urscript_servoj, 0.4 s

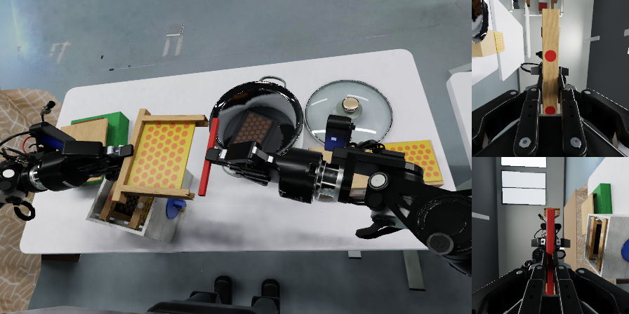R joints 74 -59 -15 101 -23 30 38, 333 -71 330, 22 97 -7, 1 -7 -100, 9. L joints -51 52 -9 -90 37 -38 -44, 338 89 318, 21 -97 8, 1 8 100, 20. Camera 166 -195 726, 38 20 -90, 10 -98 -18
servoj([1.2972, -1.0351, -0.2590, 1.7554, -0.3989, 0.5284, 0.6583]) # right
rq_move(228) # right
servoj([-0.8825, 0.9055, -0.1606, -1.5746, 0.6435, -0.6711, -0.7719]) # left
rq_move(195) # left

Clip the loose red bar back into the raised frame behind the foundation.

servoj([1.2059, -0.9901, -0.1318, 1.7590, -0.3826, 0.5137, 0.5797]) # right
rq_move(255) # right
rq_move(255) # left
